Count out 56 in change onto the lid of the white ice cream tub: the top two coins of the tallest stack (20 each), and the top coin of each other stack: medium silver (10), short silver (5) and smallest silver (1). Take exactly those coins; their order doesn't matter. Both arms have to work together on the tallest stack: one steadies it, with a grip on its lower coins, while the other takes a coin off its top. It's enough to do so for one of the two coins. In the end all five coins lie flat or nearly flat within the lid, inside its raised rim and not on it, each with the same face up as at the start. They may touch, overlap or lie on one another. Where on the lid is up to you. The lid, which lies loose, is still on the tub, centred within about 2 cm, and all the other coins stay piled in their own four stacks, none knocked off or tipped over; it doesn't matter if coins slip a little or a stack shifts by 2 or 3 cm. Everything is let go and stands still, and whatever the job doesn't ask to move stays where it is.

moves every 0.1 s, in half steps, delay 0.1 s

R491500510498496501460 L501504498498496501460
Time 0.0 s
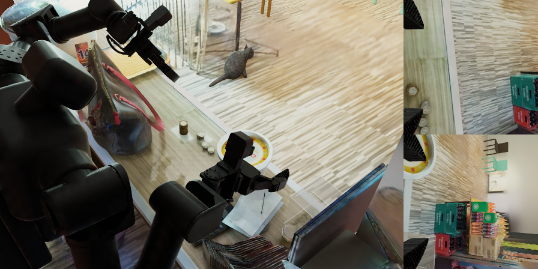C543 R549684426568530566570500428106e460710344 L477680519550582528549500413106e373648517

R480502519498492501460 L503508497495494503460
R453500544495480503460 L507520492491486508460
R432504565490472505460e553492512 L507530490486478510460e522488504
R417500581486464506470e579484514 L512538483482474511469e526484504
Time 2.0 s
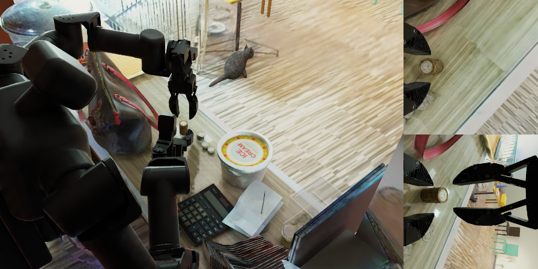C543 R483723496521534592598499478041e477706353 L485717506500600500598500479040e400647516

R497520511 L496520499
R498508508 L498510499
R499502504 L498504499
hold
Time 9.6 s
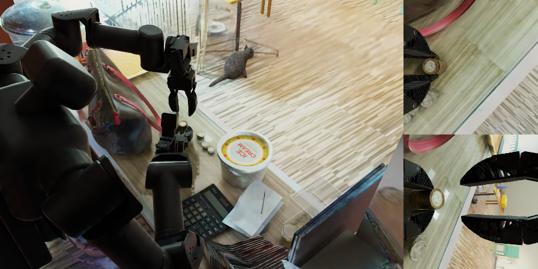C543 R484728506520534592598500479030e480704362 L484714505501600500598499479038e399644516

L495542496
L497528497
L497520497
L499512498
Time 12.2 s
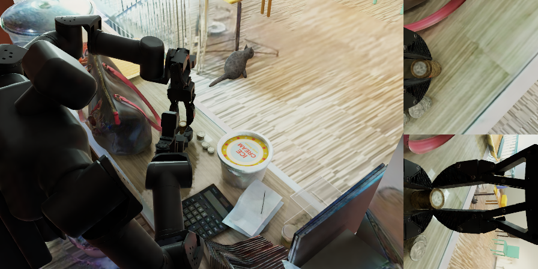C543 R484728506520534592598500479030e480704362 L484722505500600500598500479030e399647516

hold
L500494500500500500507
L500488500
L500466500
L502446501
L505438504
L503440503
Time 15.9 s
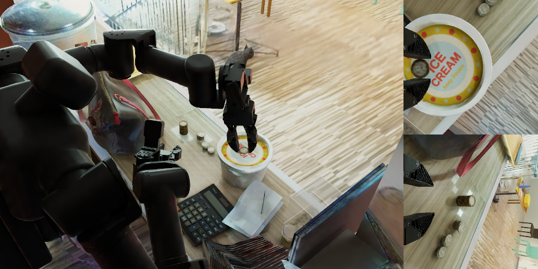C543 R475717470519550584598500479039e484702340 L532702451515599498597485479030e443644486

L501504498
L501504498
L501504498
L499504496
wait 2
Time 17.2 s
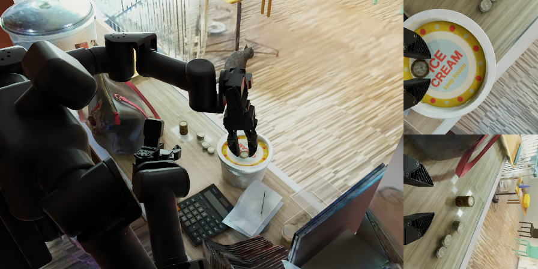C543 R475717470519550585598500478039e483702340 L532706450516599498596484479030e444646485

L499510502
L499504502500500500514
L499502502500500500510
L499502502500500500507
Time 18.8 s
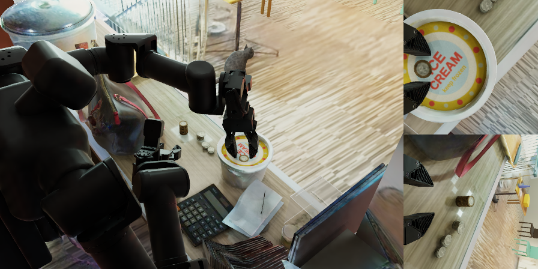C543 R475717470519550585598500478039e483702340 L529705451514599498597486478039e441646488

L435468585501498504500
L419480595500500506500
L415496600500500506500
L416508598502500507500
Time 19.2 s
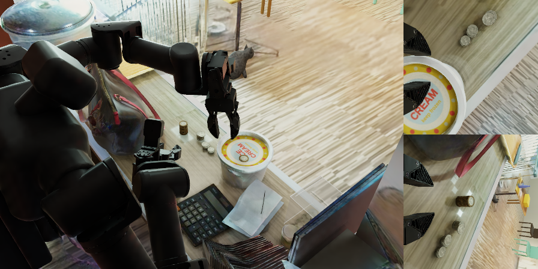C543 R475717470519550585598500478039e483702340 L514701471510599499597490479039e428644501

L415524595502500509500
L413534595502500509500
L416540592500498508500
L419540586500498508500
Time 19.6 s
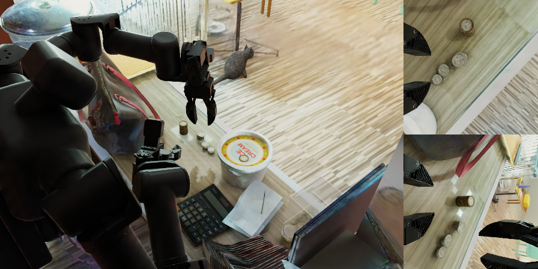C543 R475717470519550585598500478039e483702340 L497707491505600500598495479039e411645512

L431540575500500508500
L441538564500500506500
L463542541
L480546525
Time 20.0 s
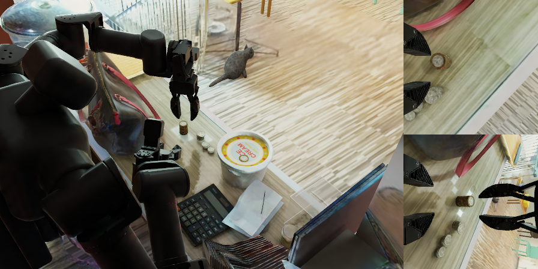C543 R475717470519550585598500478039e483702340 L485715504501600500598499479039e401647516

L492536506
L495524503
L500510500
L499504502e504492501
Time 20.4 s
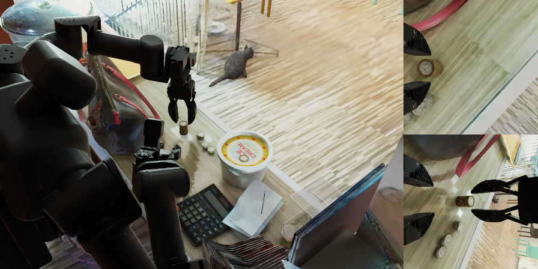C543 R475717470519550585598500478039e483702340 L484721505500600500598500479039e399648516

Le504490501
L501496502
L503496503
L501498502
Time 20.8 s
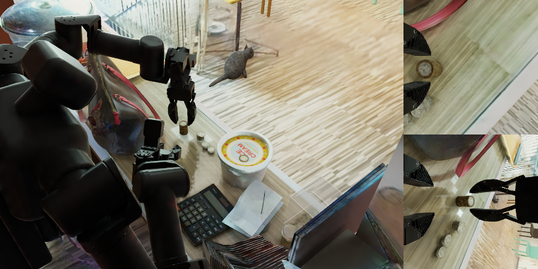C543 R475717470519550585598500478039e483702340 L484721505500600500598500479039e399648516

L502498501
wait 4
L500504500
L500508500
L500512500
L500510500
L498506499
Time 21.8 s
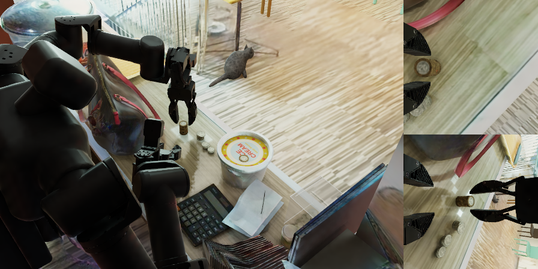C543 R475717470519550585598500478039e483702340 L484722505501600500598499479039e399648516

L498504499
L498504499
hold
hold
hold
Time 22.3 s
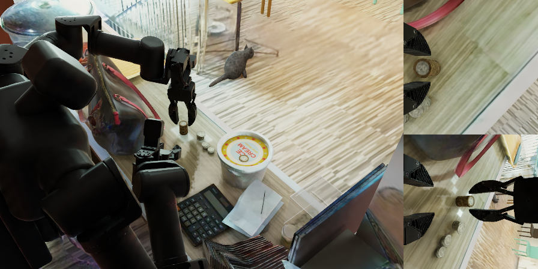C543 R475717470519550585598500478039e483702340 L484722505500600500598500479039e399648516

hold
hold
L500502500
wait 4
L500500500500500500487
L500500500500500500487
L500500500500500500490
hold
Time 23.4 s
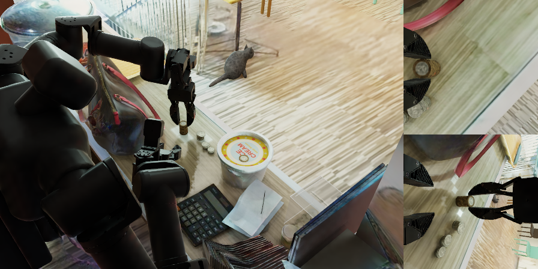C543 R475717470519550585598500478039e483702340 L484722505500600500598500479030e399648516

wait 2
L500494500500500500507
L500488500
L500474500
L502460501
L504464501
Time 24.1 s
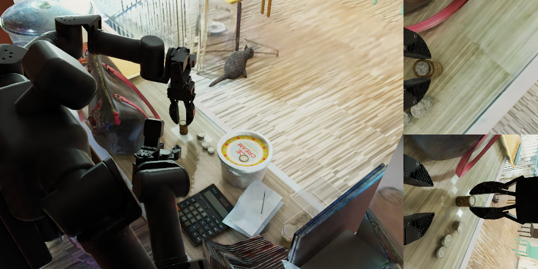C543 R475717470519550585598500478039e483702340 L483719505500600500598500479030e399647516

L504474501
L502486501
L501492502
L499494502
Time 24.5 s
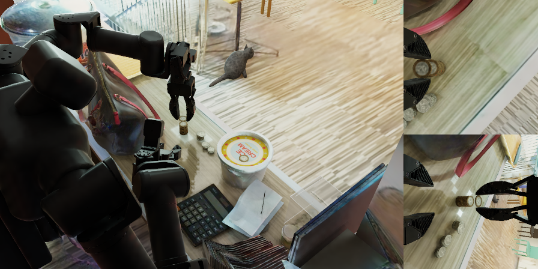C543 R475717470519550585598500478039e483702340 L484716505500600500598500479030e399646516

L499494502
L502494501
L502494501
hold
hold
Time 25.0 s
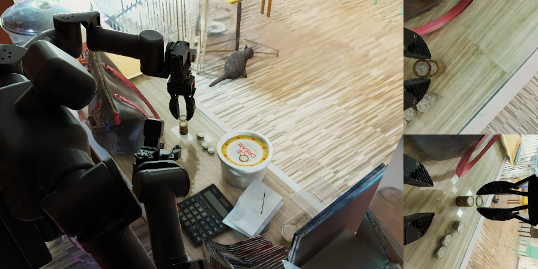C543 R475717470519550585598500478039e483702340 L484716505500600500598500479030e399645516

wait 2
L500488500
L500474500
L520456483
L538444464
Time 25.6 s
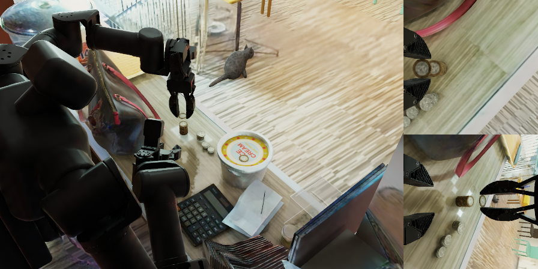C543 R475717470519550585598500478039e483702340 L485711504500600500598500480030e402644515

L564448434
L578458421501500496500
L583468412
L583470412499502496500
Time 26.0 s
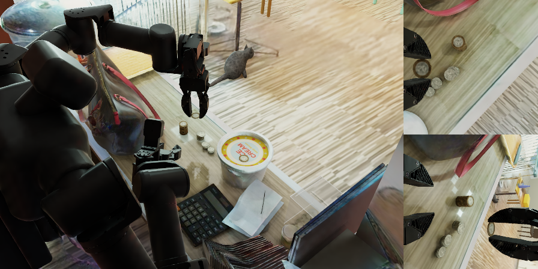C543 R475717470519550585598500478039e483702340 L500702488501600500598498479030e416639510

L585478413
L586488411
L583504412501500498500
L579516417
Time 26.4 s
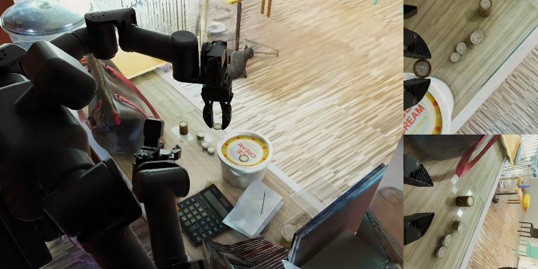C543 R475717470519550585598500478039e483702340 L517699470504600499598496478030e433638498

L567526430501498498500
L556532440e549536435
L531536468e527540460
L510540480
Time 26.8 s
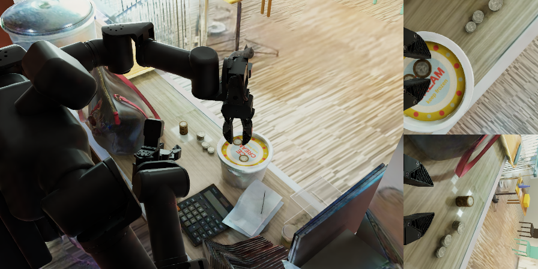C543 R475717470519550585598500478039e483702340 L528704457505600500598495479030e443641486

L502528499
L501520498
L501512498500502500514
L498508499500502500507
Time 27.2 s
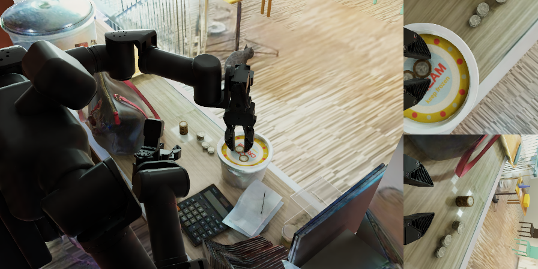C543 R475717470519550585598500478039e483702340 L529707457505600500598495479032e444644484

L500506500
L500506500
L500504500
L498504499
L498504499
hold
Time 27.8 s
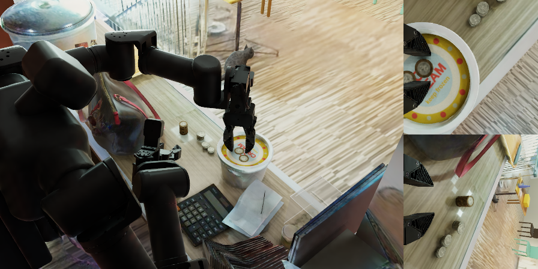C543 R475717470519550585598500478039e483702340 L529708457505600500598495478037e444644484

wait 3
L500490500
L500480500
L484466524
L469456547
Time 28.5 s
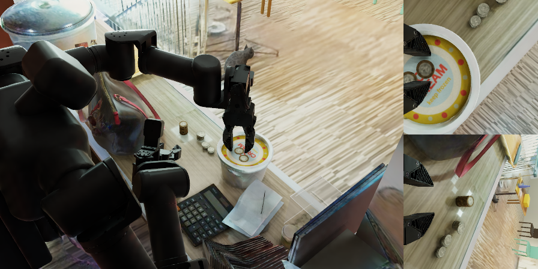C543 R475717470519550585598500478039e483702340 L527705458504600499597496478037e442643487

L449468579
L434480595501500502500
L426506601
L429522597
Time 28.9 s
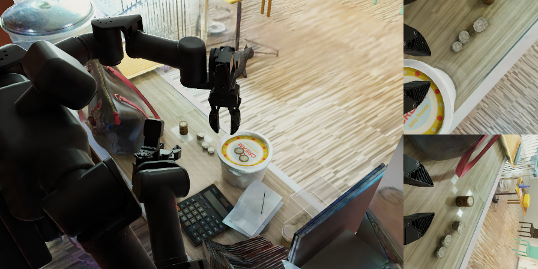C543 R475717470519550585598500478039e483702340 L515701476504600500598496479037e431641500

L435550583501500504500
L443570572500500506500
L454574555e458542521
L461570547501498504500e466540515
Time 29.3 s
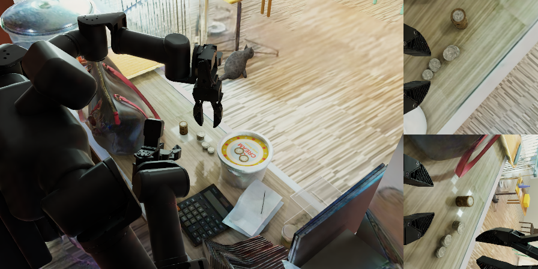C543 R475717470519550585598500478039e483702340 L503713493501600501598499479037e419644508

L477560522
L490552512
L494536505
L495524503
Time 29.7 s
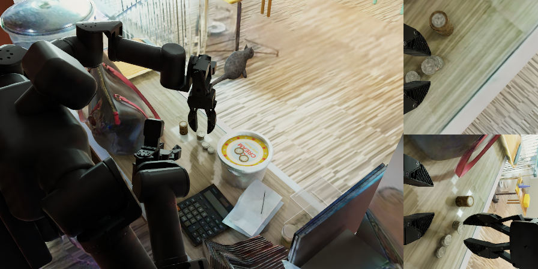C543 R475717470519550585598500478039e483702340 L500724496500600500598500479037e416649509

L499510502
hold
hold
hold
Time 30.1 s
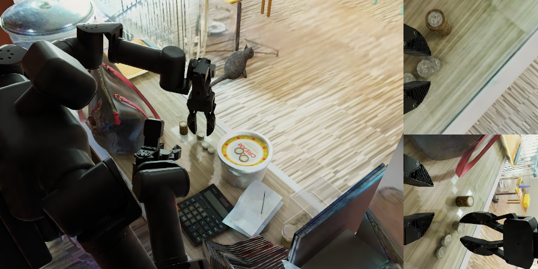C543 R475717470519550585598500478039e483702340 L500725496500600500598500479037e416650509

L502504501
L502508501
L501512498
L498508499
hold
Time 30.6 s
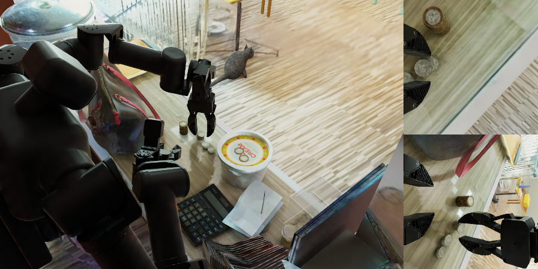C543 R475717470519550585598500478039e483702340 L500727496500600500598500479037e416651509

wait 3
L500500500
L500502500
L500502500500500500486
L500500500500500500486
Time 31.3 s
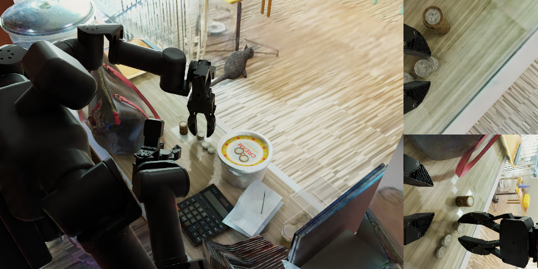C543 R475717470519550585598500478039e483702340 L500727496500600500598500479034e416651509

L500500500500500500489
hold
hold
hold
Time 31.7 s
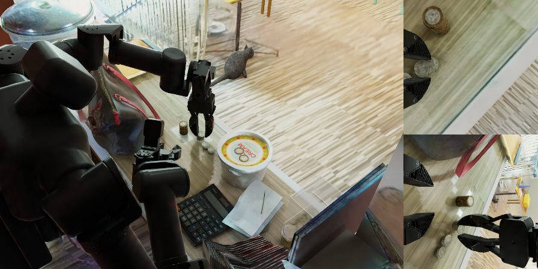C543 R475717470519550585598500478039e483702340 L500727496500600500598500479026e416651509

hold
L500494500500500500507
L500488500
L500474500
L504460501
L506464502
L504474501
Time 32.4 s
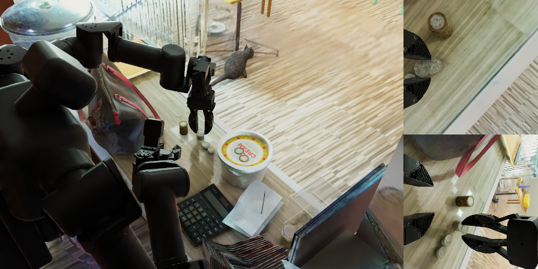C543 R475717470519550585598500478039e483702340 L500722496500600500598500479026e416649509

L500486500
L502492501
L502496501
L502496501
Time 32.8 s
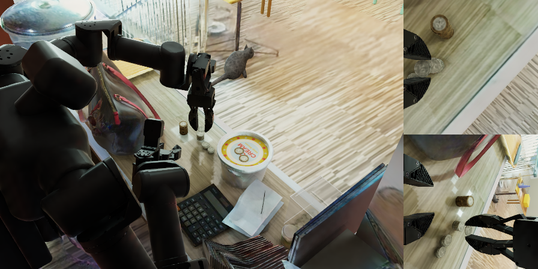C543 R475717470519550585598500478039e483702340 L500721496500600500598500479026e416648509

L502496501
L502496501
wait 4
L500486500
L500472500
L521448479499502496500
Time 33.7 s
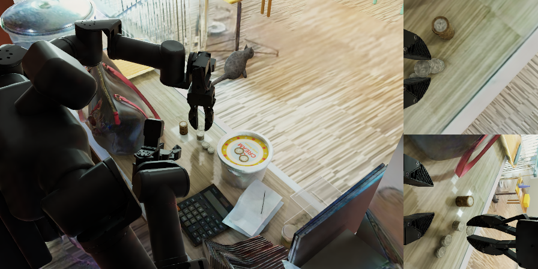C543 R475717470519550585598500478039e483702340 L500718496500600500598500479026e417647509

L537434459498502491500
L563432429498502487500
L576438414498500485500
L586452403498502485500
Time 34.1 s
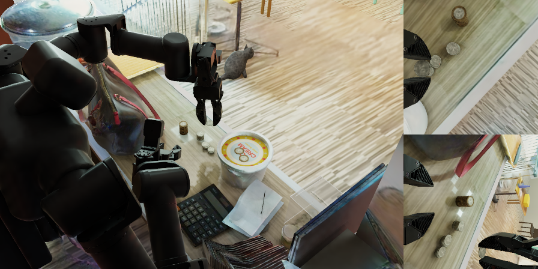C543 R475717470519550585598500478039e483702340 L511705484507600499598493480026e424644505

L588462403498502485500
L585482405500500487500
L585498407499500489500
L573510418498502491500e558518432
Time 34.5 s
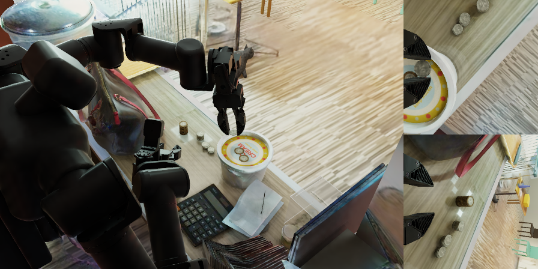C543 R475717470519550585598500478039e483702340 L529700464517598498596483479026e436643494

L561516431500500492500e546522437
L534528456
L515536477
L504532499
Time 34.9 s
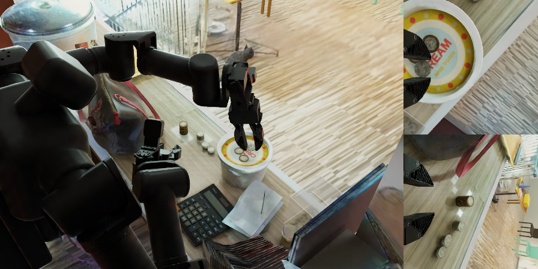C543 R475717470519550585598500478039e483702340 L538704454521598498596479479026e444645484

L499524498
L499512498500502500514
L498508499500502500509
L498504499500500500506
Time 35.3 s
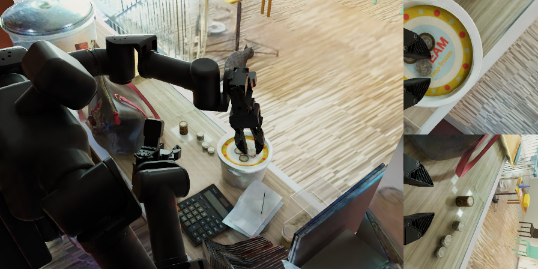C543 R475717470519550585598500478039e483702340 L538706454521598498595479479034e444647484

L498504499
L499504498
L501504498
L500504500
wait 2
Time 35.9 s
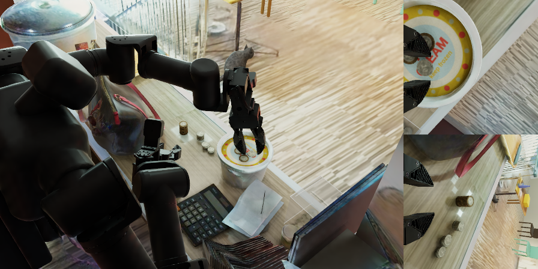C543 R475717470519550585598500478039e483702340 L538707454521598498596479479035e444647484

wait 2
L500490500
L500480500
L469470528497488503500
L439462557496476505500
L418472586498466506500
